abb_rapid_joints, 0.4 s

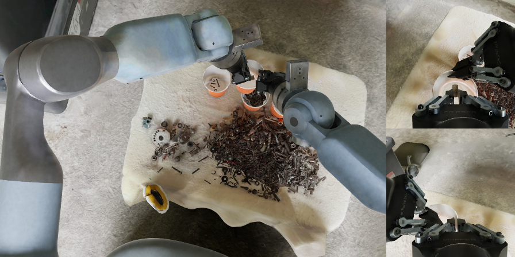R joints 13 50 -64 91 106 -25 31, 622 -59 179, 55 34 -76, 38 -91 -13, 5. L joints -42 -80 106 -67 -98 29 21, 603 -33 170, 16 -35 -92, -91 -41 0, 10. Camera 132 -10 1302, 26 7 -96, 25 -97 0
T_ROB_R: MoveAbsJ [13.0,49.6,-63.5,91.5,106.2,-25.3,30.8], vmax, fine, tool0;
T_ROB_R: g_MoveTo 4.6;
T_ROB_L: MoveAbsJ [-42.3,-79.8,106.1,-67.5,-97.8,29.5,20.8], vmax, fine, tool0;
T_ROB_L: g_MoveTo 9.9;

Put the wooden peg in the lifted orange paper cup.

T_ROB_R: g_MoveTo 0.0;
T_ROB_L: MoveAbsJ [-41.8,-80.0,106.2,-67.1,-97.7,29.2,20.6], vmax, fine, tool0;
T_ROB_L: g_MoveTo 2.4;
